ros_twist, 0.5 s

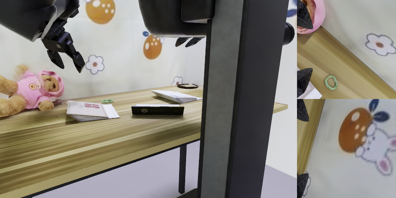R 381 -323 226, 78 25 -57, 29 -96 -3, 92. L 382 227 145, 49 -39 -78, -77 -62 -17, 74. Camera -481 440 240, 81 -53 -24, -55 -83 0

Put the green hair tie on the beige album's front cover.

right_twist: {linear: {x: 0.000, y: 0.000, z: 0.000}, angular: {x: 0.00, y: 0.00, z: 0.00}}
right_gripper: {position: 0.092}
left_twist: {linear: {x: -0.004, y: -0.106, z: -0.082}, angular: {x: 0.41, y: 0.27, z: -0.81}}
left_gripper: {position: 0.059}
